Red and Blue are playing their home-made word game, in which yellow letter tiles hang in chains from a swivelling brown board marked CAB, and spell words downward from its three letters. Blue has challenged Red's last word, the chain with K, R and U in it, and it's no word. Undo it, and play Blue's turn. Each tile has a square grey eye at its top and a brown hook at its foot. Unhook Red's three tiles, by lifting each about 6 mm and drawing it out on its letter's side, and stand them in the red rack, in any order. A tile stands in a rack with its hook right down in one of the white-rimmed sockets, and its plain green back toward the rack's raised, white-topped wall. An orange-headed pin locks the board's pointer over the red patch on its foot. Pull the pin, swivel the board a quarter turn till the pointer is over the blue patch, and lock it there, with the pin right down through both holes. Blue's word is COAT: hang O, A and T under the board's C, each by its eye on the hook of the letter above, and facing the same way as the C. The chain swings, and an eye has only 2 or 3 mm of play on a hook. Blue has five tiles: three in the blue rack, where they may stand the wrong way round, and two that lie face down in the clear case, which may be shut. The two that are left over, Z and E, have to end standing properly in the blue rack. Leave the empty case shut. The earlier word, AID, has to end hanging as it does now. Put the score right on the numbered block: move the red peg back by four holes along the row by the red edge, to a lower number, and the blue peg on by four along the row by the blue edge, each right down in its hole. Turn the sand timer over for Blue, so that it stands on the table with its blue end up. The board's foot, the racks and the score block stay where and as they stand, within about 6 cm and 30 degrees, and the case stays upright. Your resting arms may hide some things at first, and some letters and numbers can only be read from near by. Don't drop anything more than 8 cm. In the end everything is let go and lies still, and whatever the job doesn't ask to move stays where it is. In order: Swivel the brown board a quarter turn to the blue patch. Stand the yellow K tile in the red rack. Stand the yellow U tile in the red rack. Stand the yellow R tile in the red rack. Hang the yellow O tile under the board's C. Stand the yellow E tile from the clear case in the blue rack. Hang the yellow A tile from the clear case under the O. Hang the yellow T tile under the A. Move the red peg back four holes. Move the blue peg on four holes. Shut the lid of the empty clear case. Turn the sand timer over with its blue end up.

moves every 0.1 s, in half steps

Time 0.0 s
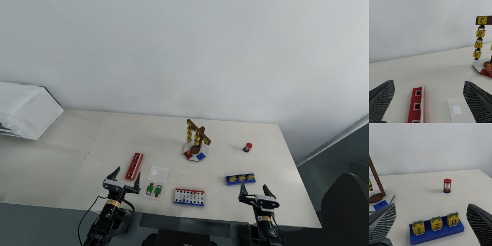C550 R594676307509522597599505489100 L444675318516517597597513481100

R485500509498492504500
R467498517497484510500
R441498534494472519460
R422494545492464525460
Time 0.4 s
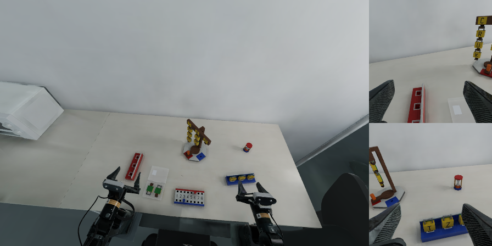C550 R587678310496527596599512501076 L444675318516517597597513481100

R410496553490464525460
R409496555488468525472
R413504556486478519484
R415512558484484518495
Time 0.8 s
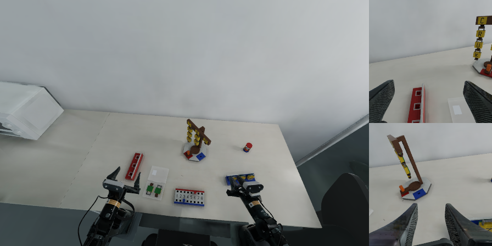C550 R572682318473536589595526518038 L444675318516517597597513481100

R417524558485490507500
R417534558486494499500
R415542562489498489500
R414548564493500485500
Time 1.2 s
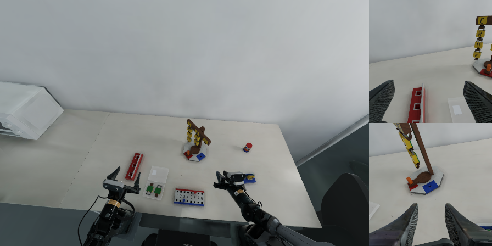C550 R558690326469547583594527520038 L444675318516517597597513481100

R406548573496502482500
R401546582498502480500
R396540594502506478500
R397536602502508476500
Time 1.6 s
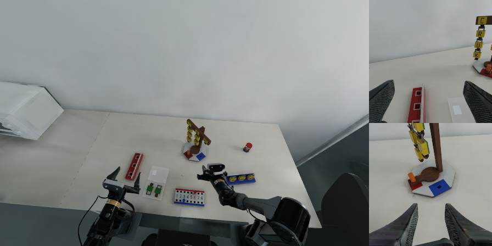C550 R541699339476553581597515519038 L444675318516517597597513481100

R399538602500510474500
R403544599497510472500
R415546584494508476500
R426548569490504481500
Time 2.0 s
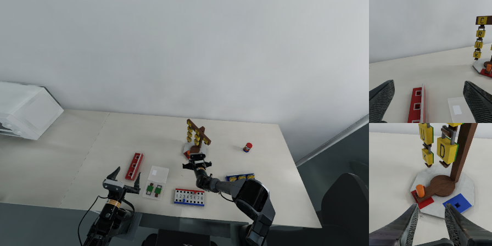C550 R525706355488557581599502513038 L444675318516517597597513481100

R452542551491502487500
R469534539493500493500
R486522521
R495510513
